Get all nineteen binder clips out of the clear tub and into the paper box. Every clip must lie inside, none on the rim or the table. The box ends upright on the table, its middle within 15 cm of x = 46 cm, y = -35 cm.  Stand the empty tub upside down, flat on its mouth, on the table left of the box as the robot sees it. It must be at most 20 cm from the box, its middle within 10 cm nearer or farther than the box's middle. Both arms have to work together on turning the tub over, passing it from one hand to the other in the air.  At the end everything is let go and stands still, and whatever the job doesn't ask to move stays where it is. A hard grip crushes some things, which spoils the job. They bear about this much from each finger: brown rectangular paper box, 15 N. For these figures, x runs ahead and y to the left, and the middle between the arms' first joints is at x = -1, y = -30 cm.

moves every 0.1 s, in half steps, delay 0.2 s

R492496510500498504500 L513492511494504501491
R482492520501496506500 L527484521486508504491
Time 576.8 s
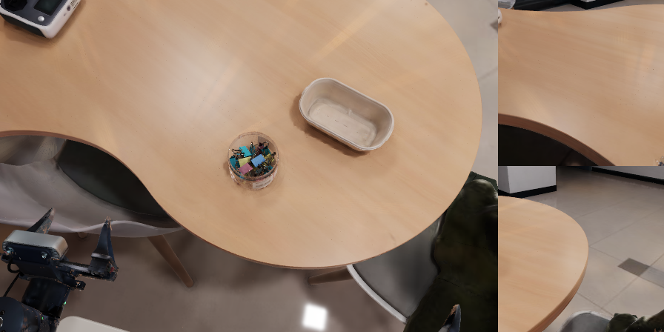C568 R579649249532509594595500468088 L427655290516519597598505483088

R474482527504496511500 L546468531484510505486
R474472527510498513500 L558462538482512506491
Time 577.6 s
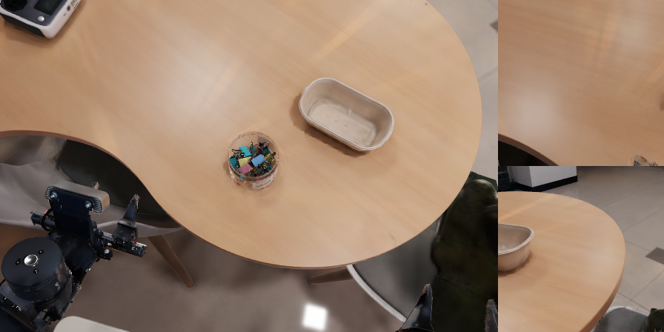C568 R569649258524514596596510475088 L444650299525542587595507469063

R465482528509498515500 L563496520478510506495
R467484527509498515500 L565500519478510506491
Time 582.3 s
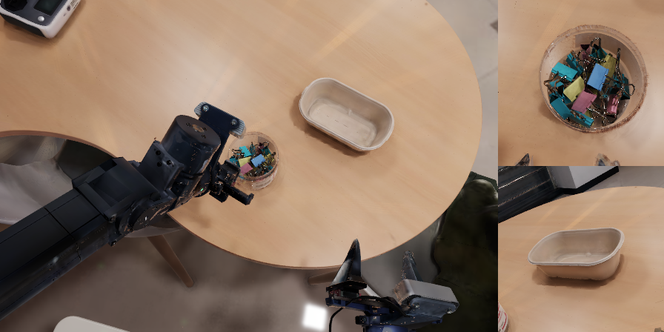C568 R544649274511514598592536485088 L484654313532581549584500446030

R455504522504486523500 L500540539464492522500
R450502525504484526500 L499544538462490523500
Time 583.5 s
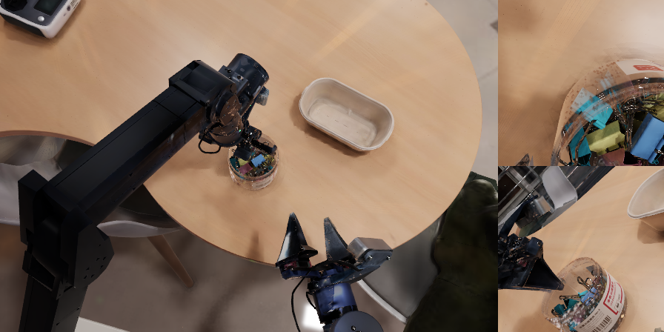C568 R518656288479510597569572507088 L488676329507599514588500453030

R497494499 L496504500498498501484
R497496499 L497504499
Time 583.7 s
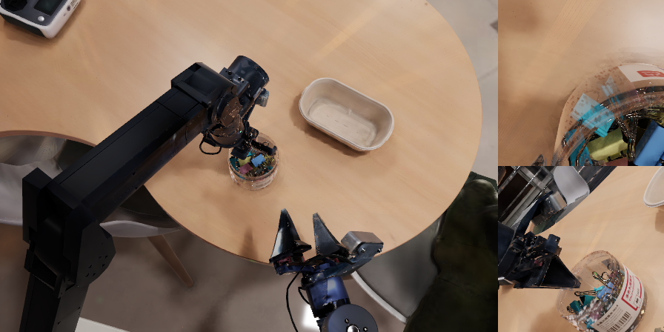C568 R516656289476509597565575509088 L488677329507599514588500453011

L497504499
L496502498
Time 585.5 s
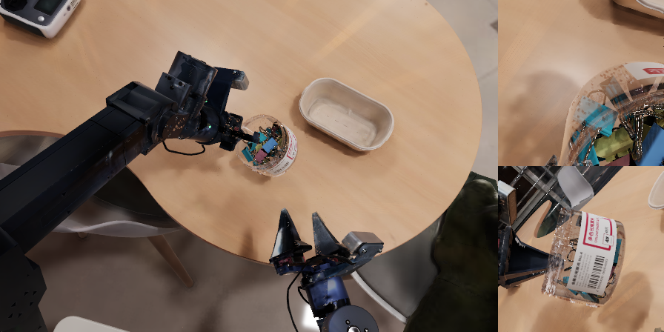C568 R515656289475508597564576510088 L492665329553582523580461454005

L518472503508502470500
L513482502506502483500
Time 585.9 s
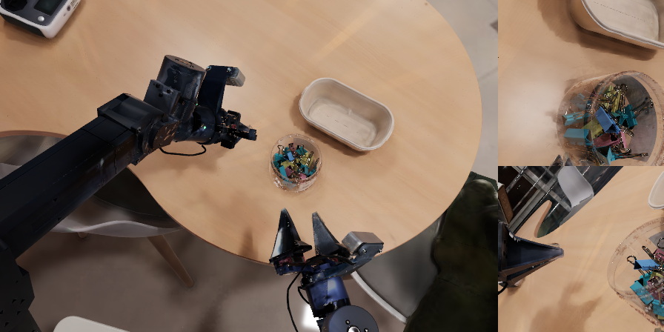C568 R515656289475508597564576510088 L495662330565572525573451452000

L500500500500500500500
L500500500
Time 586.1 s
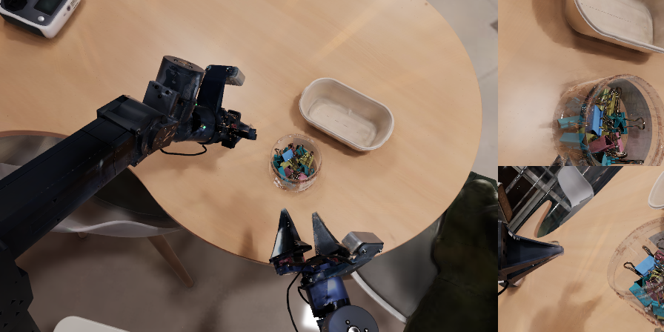C568 R515656289475508597564576510088 L496662330566570525572450452000

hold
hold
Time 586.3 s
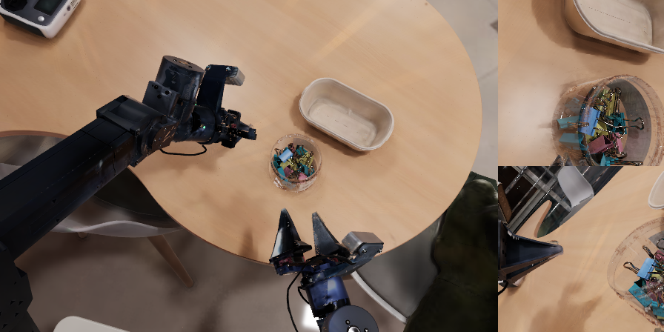C568 R515656289475508597564576510088 L496662330566570526572450452000

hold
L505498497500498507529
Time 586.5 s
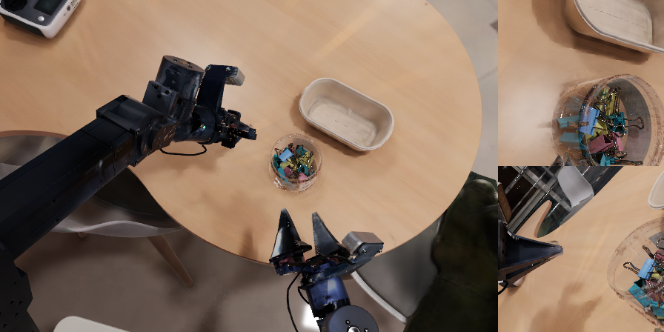C568 R515656289475508597564576510088 L496662330566571525572450452000

L510498494500496516529
L514500489500494528521
L516504484497494534500
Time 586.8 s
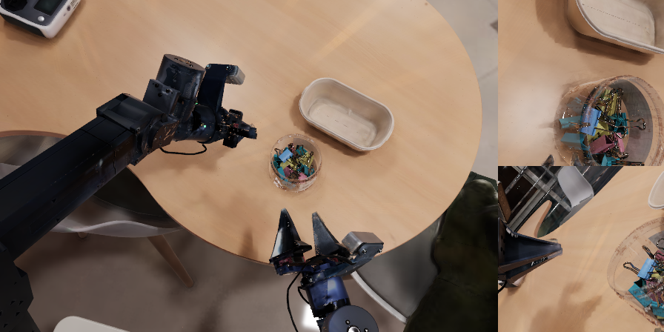C568 R515656289475508597564576510088 L496661330564572526574452453016

L513506483496492540500
L512510481495492543500
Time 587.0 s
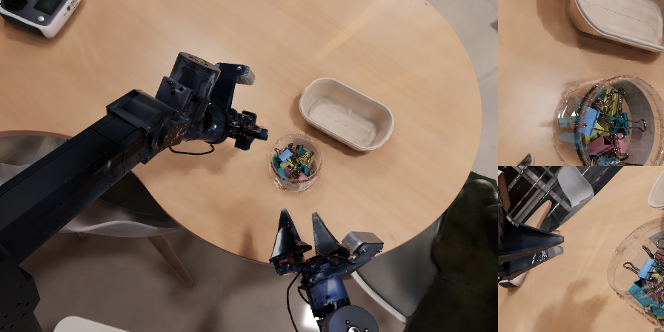C568 R515656289475508597564576510088 L498660329557577527578458453028

L512514481496490544500
L512516481496490544500
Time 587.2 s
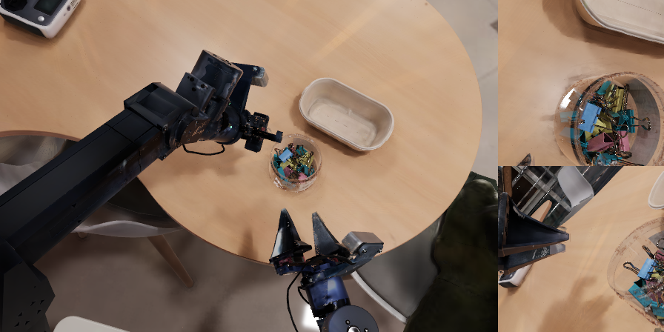C568 R515656289475508597564576510088 L500660328547584528583468455028

L511530487496490544500
L511540491498490543500
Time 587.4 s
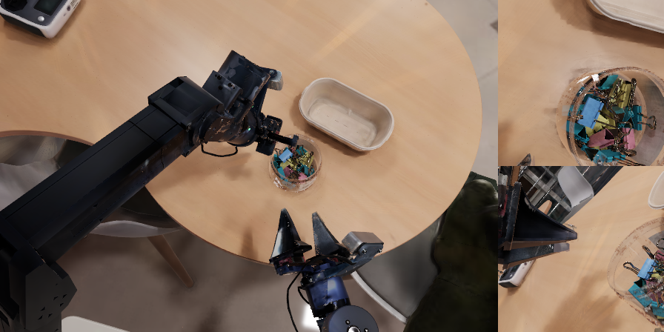C568 R515656289475508597564576510088 L503661327536589528587478457028

L503552498498492532500
L499552505499494522500
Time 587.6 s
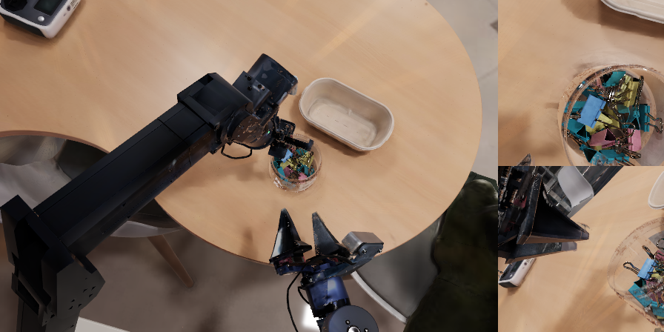C568 R515656289475508597564576510088 L506663326524593528590489459028

L498544513499496510500
L497538514501498506500
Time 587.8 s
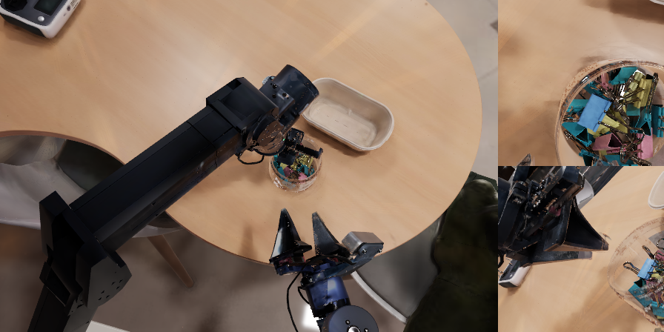C568 R515656289475508597564576510088 L507669325515595527591497460028

L498530513
L499528514
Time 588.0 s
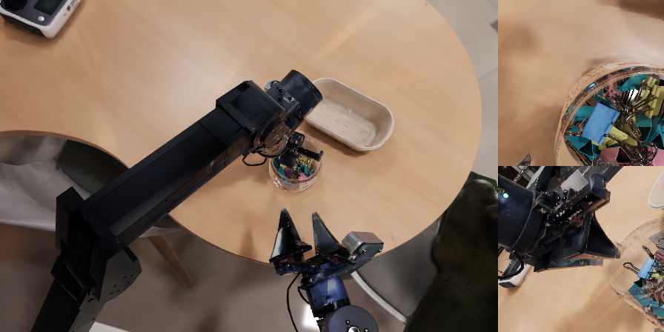C568 R515656289475508597564576510088 L507673326512596527592499460028

L497526511
L496524509
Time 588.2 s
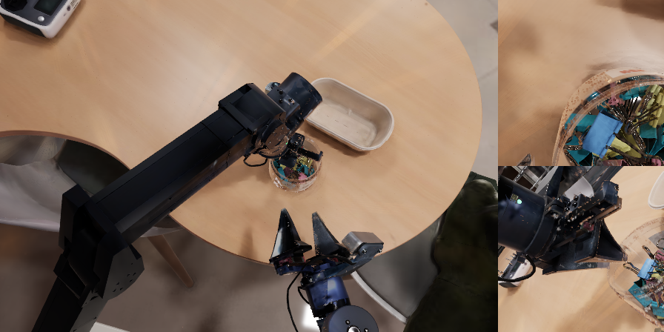C568 R515656289475508597564576510088 L508675327512596527592499461028

L497516507501498502472
L496508505501498502472
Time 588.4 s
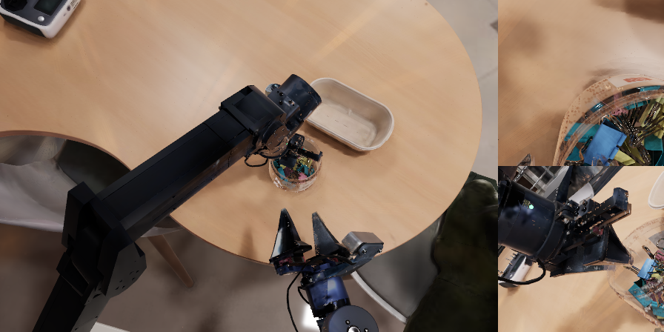C568 R515656289475508597564576510088 L508677327512596527592499461028

L495502503501498502484
L493504504502500503488
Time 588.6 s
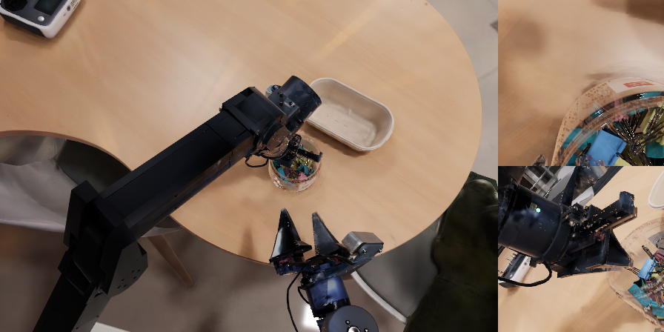C568 R515656289475508597564576510088 L508678328512596527592499461015

L493504504502500503488
L493504504502500503488
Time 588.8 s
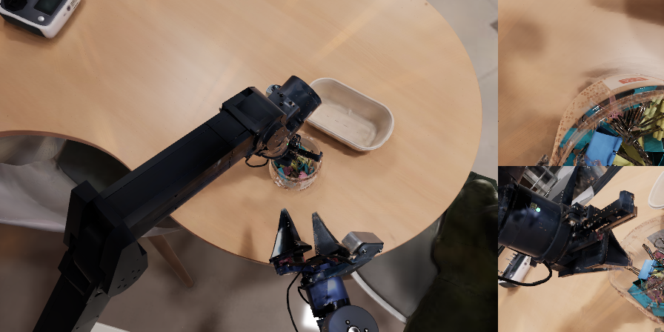C568 R515656289475508597564576510088 L508678328512596527592499461013

L493494504502498499490
L493484504502498496490
L489466504503498486490
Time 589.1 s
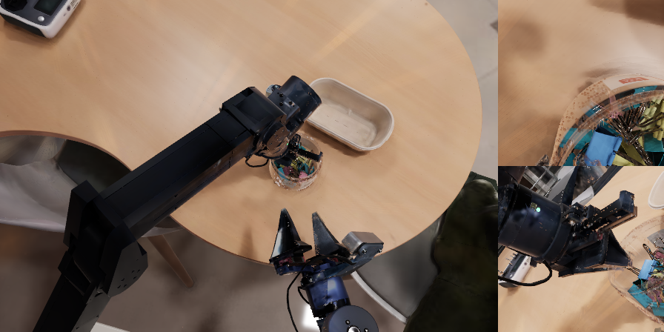C568 R515656289475508597564576510088 L508678328513595527592499461012

L486450504506500475490
L489440509510500466490
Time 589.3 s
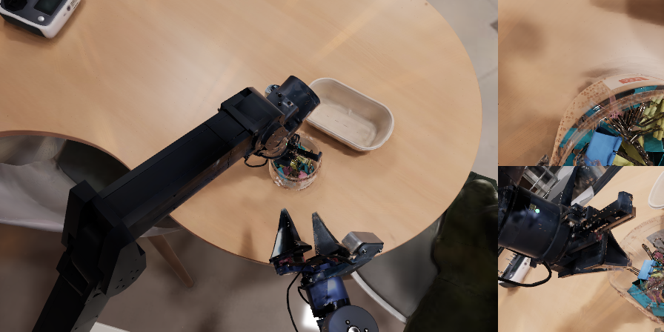C568 R515656289475508597564576510088 L507678328513595527592498461012

L494440513512500462490
L491450512511500461490
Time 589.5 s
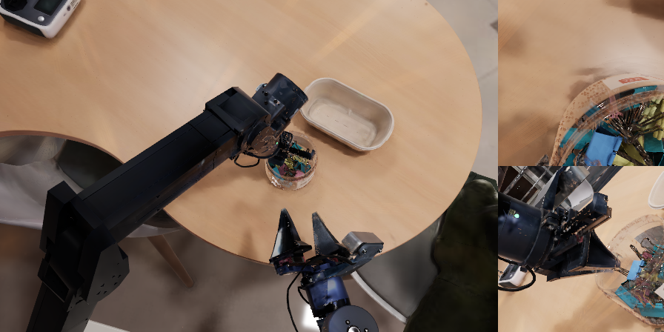C568 R515656289475508597564576510088 L505675327520594527592492462012

L487456510511502461490
L488458512511502461490
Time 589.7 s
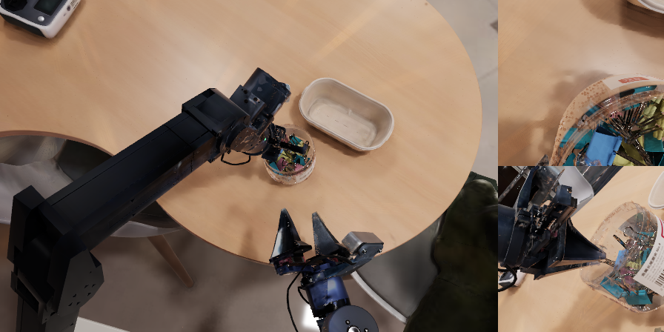C568 R515656289475508597564576510088 L504671328529591530591483462012

L490458511513502460490
L490462511511502461490
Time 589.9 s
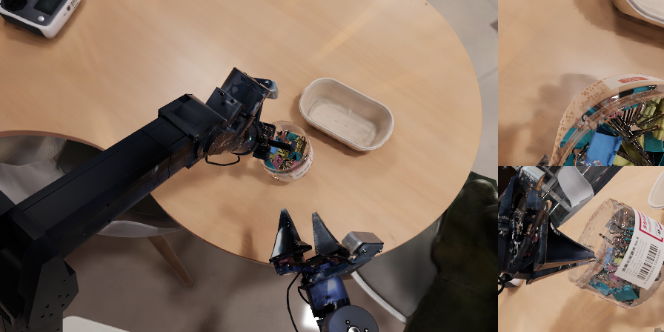C568 R515656289475508597564576510088 L501669328539587532589474463012

L493466511510502466490
L496468509510502471490
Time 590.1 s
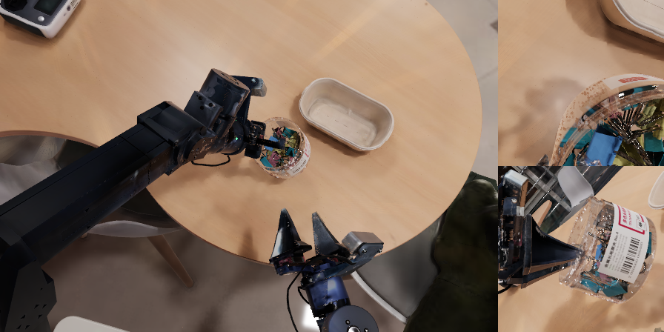C568 R515656289475508597564576510088 L499667328548581534586465462012

L501472506508502479490
L501474506507502480490
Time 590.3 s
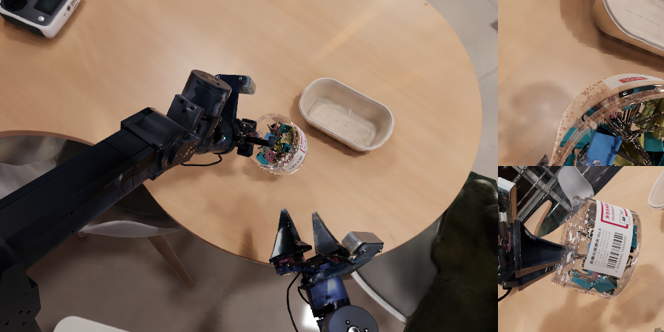C568 R515656289475508597564576510088 L498666329554576535583459461012

L499474505507502480490
L494474506507500477490
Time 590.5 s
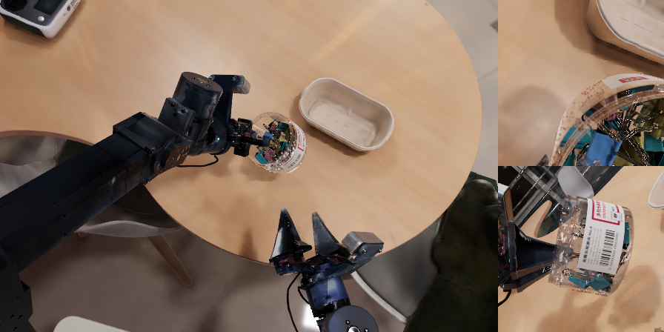C568 R515656289475508597564576510088 L497665329558573536580456460012

L494472506509500476490
L500474504508502481490
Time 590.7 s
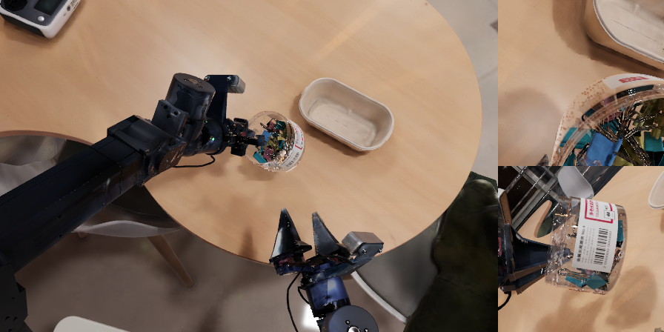C568 R515656289475508597564576510088 L496664330561570537578452461012

L505476504506502490490
L508480502505502492490
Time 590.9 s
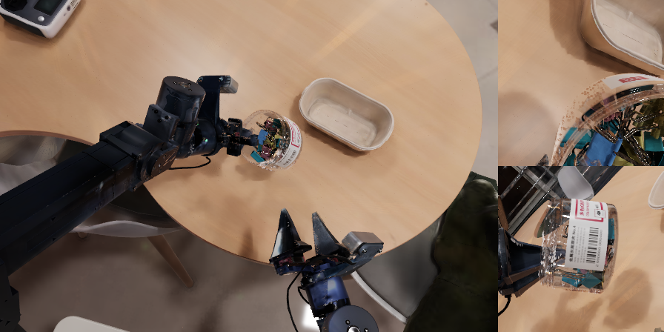C568 R515656289475508597564576510088 L495664330565566538576449460012

L507482500504502495490
L505482501504502495490
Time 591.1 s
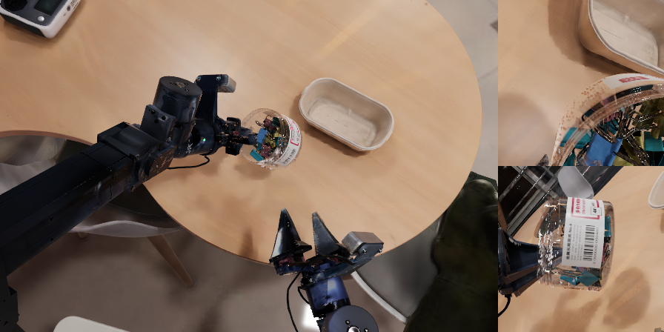C568 R515656289475508597564576510088 L495663330565565538575448460012

L505482501504502495490
L505482501504502495490
L505482501504502495490
L505482501504502495490
L505482501504502495490
L505484501504502495490
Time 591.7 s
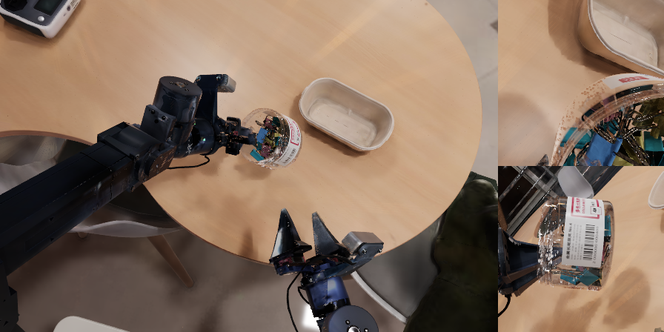C568 R515656289475508597564576510088 L495663330566565538575448460012

L504490502
L501494502
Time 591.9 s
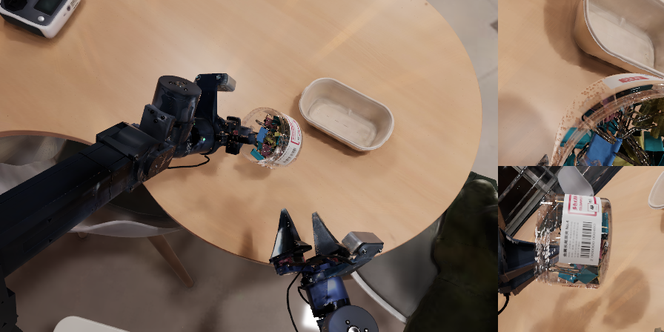C568 R515656289475508597564576510088 L495662330566564538575447460012

hold
hold
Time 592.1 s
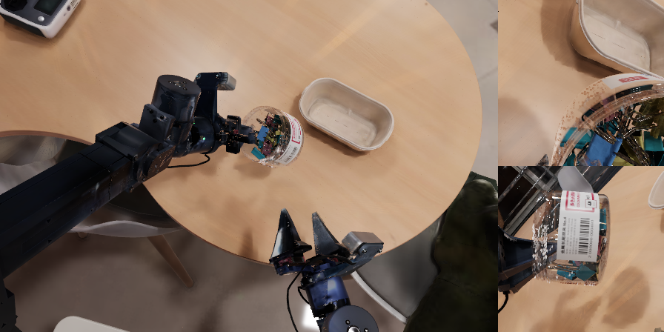C568 R515656289475508597564576510088 L495662330567564539574447459012

hold
hold
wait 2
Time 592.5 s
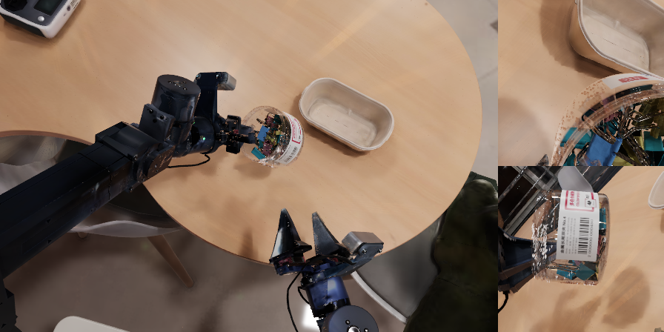C568 R515656289475508597564576510088 L496661330567563539574447459012

hold
hold
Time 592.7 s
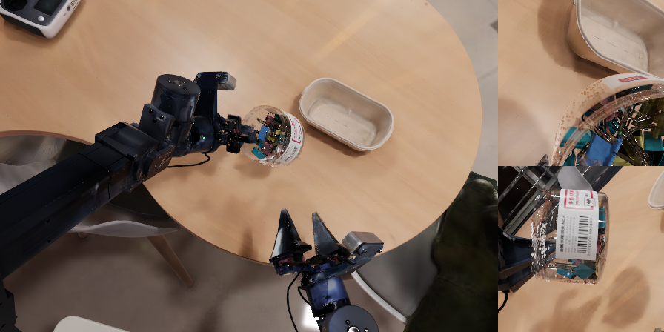C568 R515656289475508597564576510088 L496661330567563539574447459012

R492504519
R486508534
R479510554
R476512565499500503500
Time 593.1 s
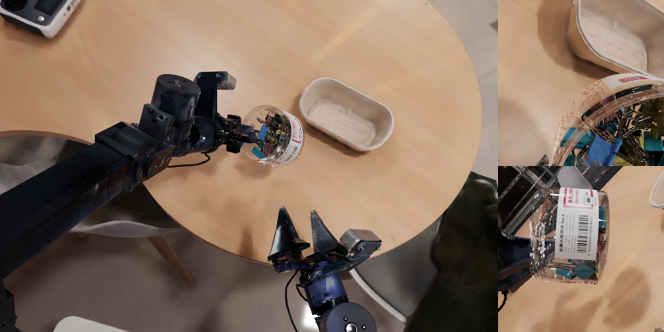C568 R514656291475507597564576510088 L496661330567563539574447459013

R478514569
R483514561
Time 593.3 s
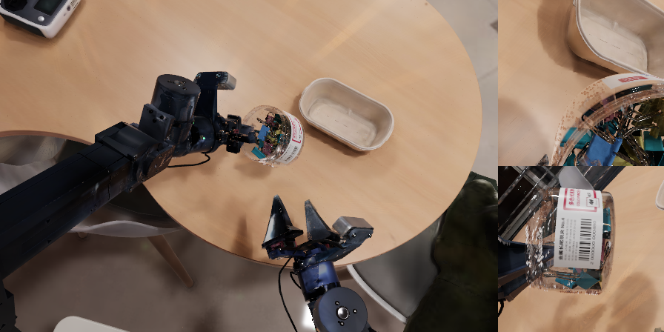C568 R512657297475507597564576511088 L496661330567563539574447459013

R489510544
R491508536
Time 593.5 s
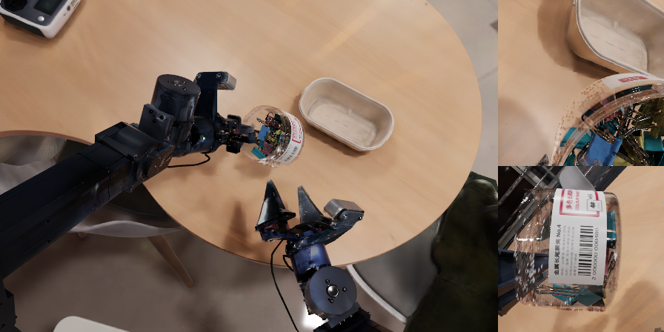C568 R510658303475507597563577511088 L496661330567563539574447459013

R492504533
R492504530
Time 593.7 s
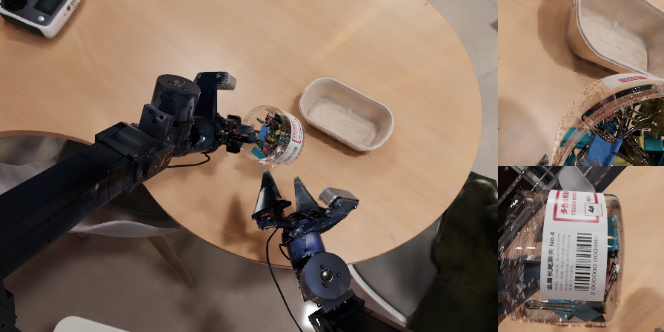C568 R509659307475507597563577511088 L496661330567563539574447459013

R495506524
R497506518
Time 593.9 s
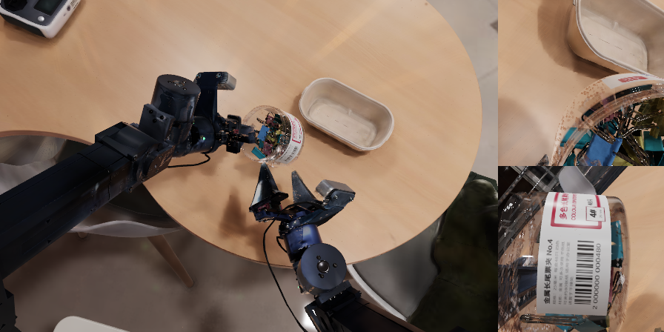C568 R508659310475507597563577511088 L496661330567563539574447459013

R499504517
R497502518
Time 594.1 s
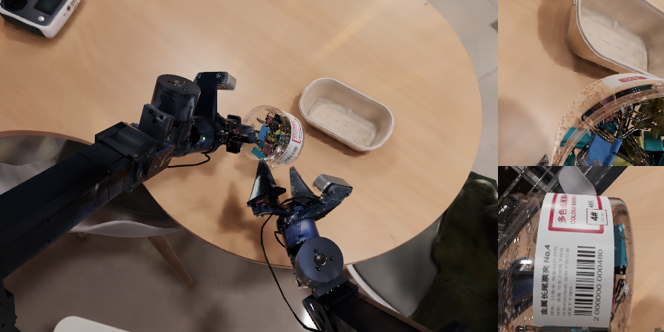C568 R507659312475507597563577511088 L496661330567563539574447459013

R497502518
R499504517
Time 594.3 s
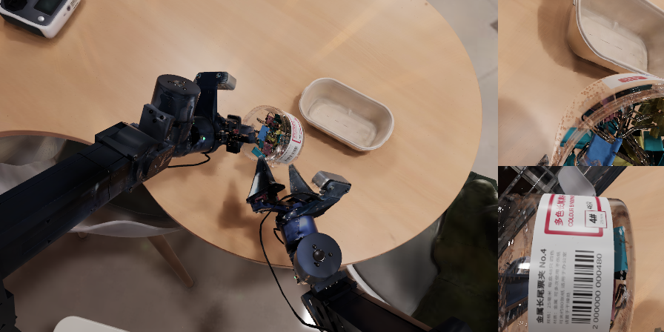C568 R507660314475507597563577511088 L496661330567563539574447459013

R499502514
R500502507499500498460
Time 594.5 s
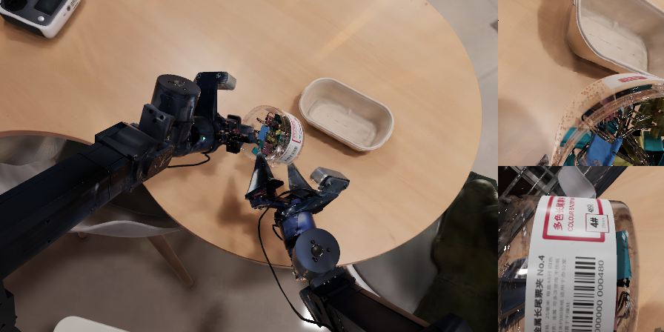C568 R507660315475507597563577511088 L496661330567563539574447459013

R500500504500500500460
R501502502498500501460
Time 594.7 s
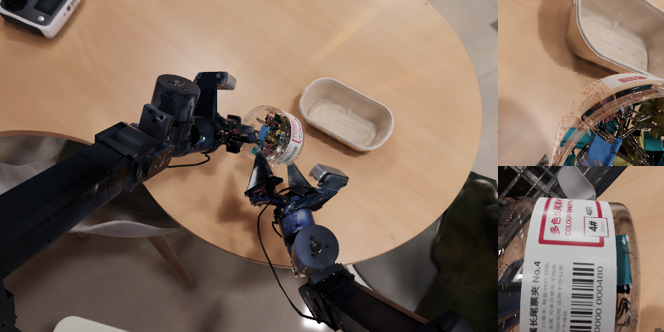C568 R506660316475507597563577511082 L496661330567563539574447459013

R504504502497502499460
R504504502497502499460
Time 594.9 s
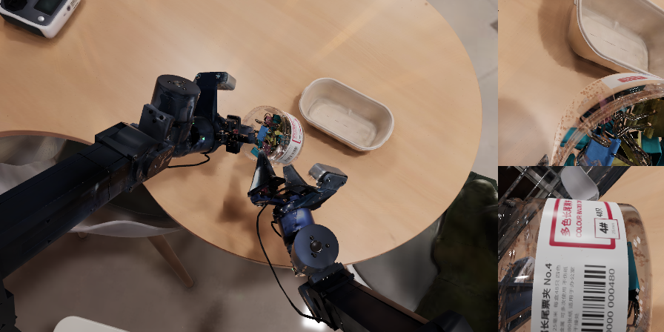C568 R506659316474507596562577512069 L496661330567563539574447459012

R504506502499502498460
R504506502
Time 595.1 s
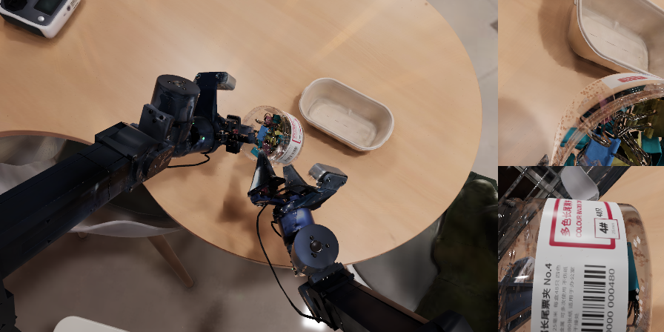C568 R506659316474507596562577512069 L495661330567563539574447459012

R504504502
R504504502
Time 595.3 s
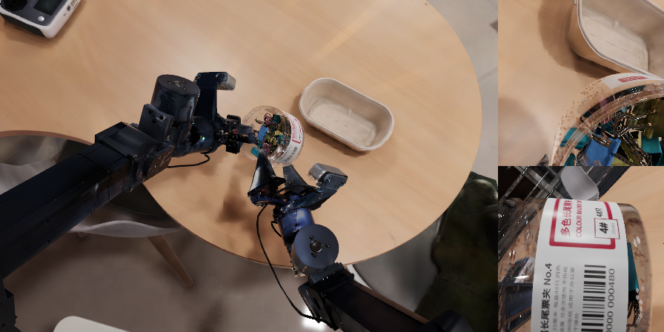C568 R506659316474506596562577512069 L495661330567563539574447459012

R504504502
R504504502
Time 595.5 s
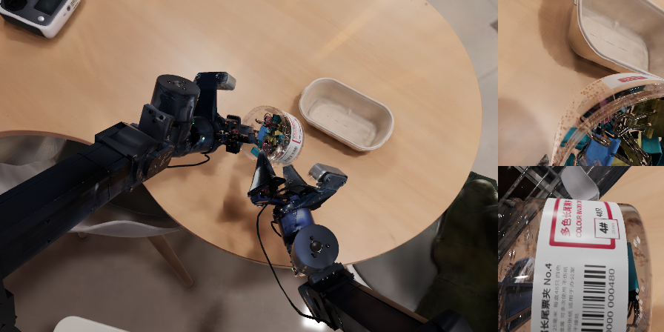C568 R506659316474506596562577512069 L495661330567563539574447459012

R504504502
R504504502
R504504502
R504504502
R504504500
R504504500
R504504500
R504504500
R504504500
R504504500
R503504501
R503504501
R503502501
R503502501
R503504501
R503504501
R503504501
R503502501
R502504499
R502502499
R503502501 L502500499500500500515
R504504500 L502500499500500500515
L500500500500500500512
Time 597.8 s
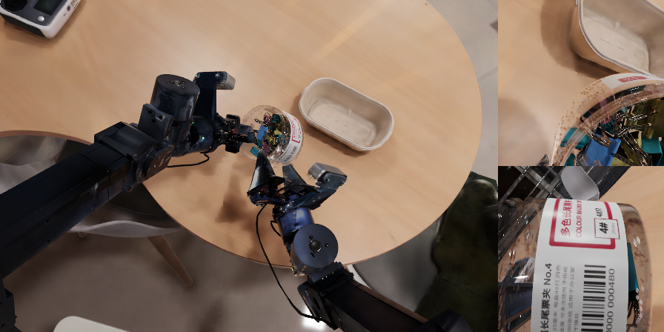C568 R506659316474507596562577512069 L495661330567563539574447459013

R496484500504496502490 L496508500
R488472500508494505490 L496512500
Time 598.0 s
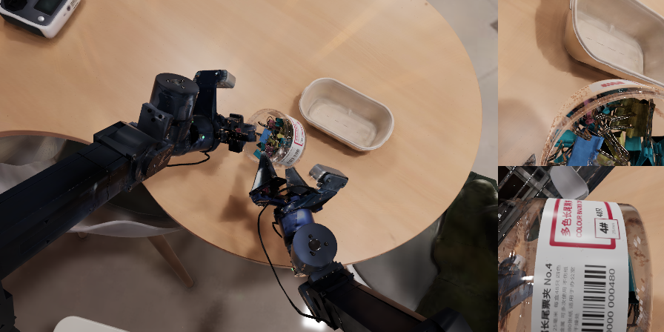C568 R507663316477511597564576507068 L496660331568562539573446458025

R488472500508494505490 L496512500
R487468501510494506490 L496512500
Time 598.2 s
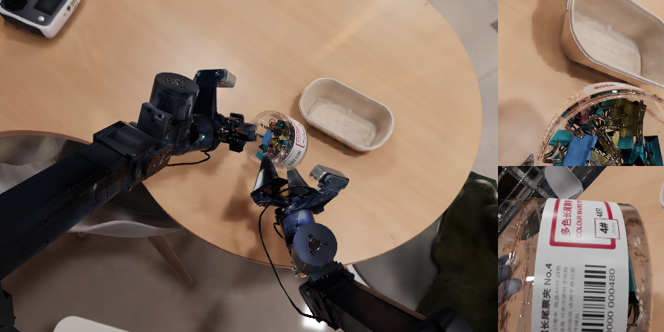C568 R508664316477512597565576505068 L496659331569561539572446458026

R487468501510494506490 L483506494
R487466501510494506490 L472496489500500504500
